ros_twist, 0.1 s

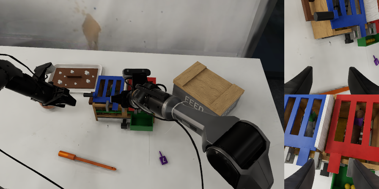R 363 2 165, 56 25 -79, 21 -97 -15, 47. L 321 219 180, 23 -54 -81, -20 -84 50, 45. Camera -152 -69 821, 63 5 -77, 8 -100 0

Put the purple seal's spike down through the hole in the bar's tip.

right_twist: {linear: {x: -0.080, y: -0.061, z: -0.031}, angular: {x: 0.27, y: 0.14, z: 0.15}}
right_gripper: {position: 0.048}
left_twist: {linear: {x: -0.021, y: -0.002, z: -0.020}, angular: {x: 0.19, y: -0.05, z: -0.34}}
left_gripper: {position: 0.044}
